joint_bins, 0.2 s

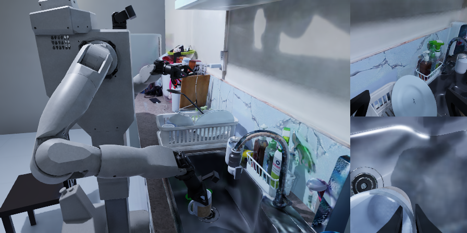R joints 28 -57 5 113 -80 -32 -38, 409 -438 170, 50 -11 -86, -19 -98 2, 14. L joints 7 44 -19 -146 56 39 -15, 438 49 607, 73 -68 -11, -68 -73 -1, 89. Camera 168 -1190 826, 14 93 -34, 99 -15 0

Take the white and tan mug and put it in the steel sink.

120 132 139 115 137 131 136 1 128 128 127 128 128 128 128 255
